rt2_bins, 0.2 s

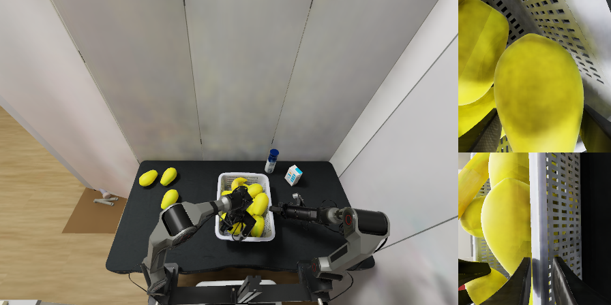R 260 -166 104, 38 77 -52, -3 -55 -83, 14. L 201 35 106, -1 18 -98, -79 60 12, 62. Camera -125 70 977, 64 -3 -76, -2 -100 3

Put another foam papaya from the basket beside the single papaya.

0 128 128 128 128 128 128 241 133 138 149 116 118 128 140
